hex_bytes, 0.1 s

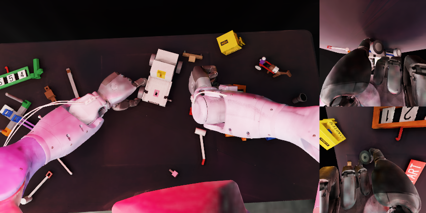R 179 928 294, 59 65 49, 63 1 -77, 41, tips -54 -64 200, -51 -116 202, -28 -75 101, -8 -76 93, 11 -84 84. L -71 921 243, 41 89 20, 32 -34 88, 41, tips -51 70 197, -50 123 196, -28 79 96, -7 80 91, 12 87 82. Camera 946, 0 98 20, 100 0 0

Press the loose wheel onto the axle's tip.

86D7FA7637EC788859FFF800800800800800800800800800800800800800800800800800800800800800FFF800800800800800800800800800800800800800800800
